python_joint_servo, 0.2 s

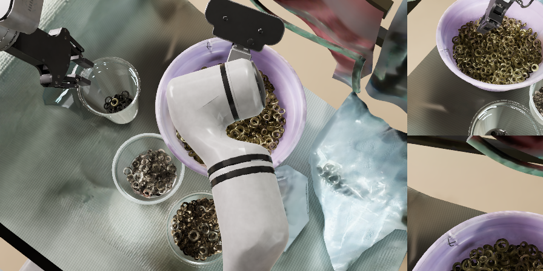R joints 61 112 -120 -53 -142 -63 214, 474 -57 124, 38 12 -92, 26 -97 -2, 15. L joints -29 -75 123 106 111 60 -169, 331 141 195, 24 -40 -88, -87 -50 0, 25. Camera 227 -156 800, 20 14 -97, 57 -82 1
right.servo_j([1.063, 1.958, -2.087, -0.932, -2.480, -1.093, 3.730])
right.gripper.move(0.015)
left.servo_j([-0.513, -1.308, 2.142, 1.845, 1.934, 1.040, -2.955])
left.gripper.move(0.025)

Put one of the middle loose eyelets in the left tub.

right.servo_j([1.070, 1.930, -2.082, -1.073, -2.489, -1.259, 3.848])
right.gripper.move(0.000)
left.gripper.move(0.026)
